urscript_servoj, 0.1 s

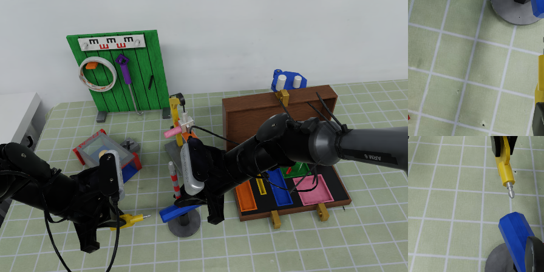R joints 37 120 -76 70 44 -112, 295 99 98, -10 76 -64, 99 13 1, 10. L joints 2 88 -42 -36 46 99, 262 217 85, 10 -39 -91, -97 -25 0, 4. Camera 18 34 588, 66 3 -75, -1 -100 -5
servoj([0.6525, 2.0883, -1.3320, 1.2182, 0.7601, -1.9529]) # right
rq_move(229) # right
servoj([0.0309, 1.5376, -0.7294, -0.6206, 0.8080, 1.7219]) # left
rq_move(246) # left

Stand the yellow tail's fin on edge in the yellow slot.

servoj([0.6640, 2.1004, -1.3540, 1.2094, 0.7618, -1.9339]) # right
rq_move(255) # right
servoj([0.0591, 1.5054, -0.7624, -0.5856, 0.8740, 1.6987]) # left
rq_move(255) # left
